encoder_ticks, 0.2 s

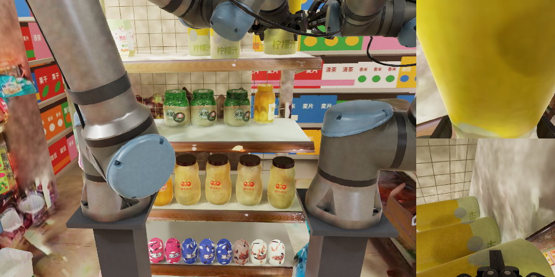R joints -99 -64 -140 -17 149 60, 354 -206 366, 52 78 -36, -30 -22 -93, 0. L joints -141 -75 -130 -13 117 -19, 309 -141 340, 80 -27 -54, -32 -95 0, 87. Camera -574 -11 380, 93 8 -36, 7 -100 -2
926,1314,456,1852,3747,2735,0,449,1192,574,1895,3376,1836,87

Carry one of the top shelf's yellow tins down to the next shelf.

929,1352,433,1850,3746,2751,0,431,1211,560,1897,3382,1833,47
